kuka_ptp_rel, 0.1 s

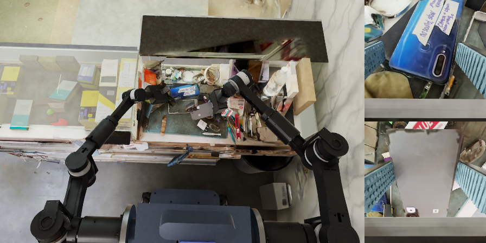R joints -8 88 -42 82 74 114, 564 -116 106, 16 7 -99, -95 -26 -17, 71. L joints 22 86 -27 -122 34 61, 687 74 25, 41 -61 -68, -85 -52 -4, 82. Camera 79 39 1330, 32 0 -95, 3 -100 1

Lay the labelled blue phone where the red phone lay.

R: GRIP(29.9)
L: PTP_REL {A1 -0.01, A2 -0.01, A3 -0.08, A4 0.07, A5 -0.02, A6 -0.07}
L: GRIP(84.2)
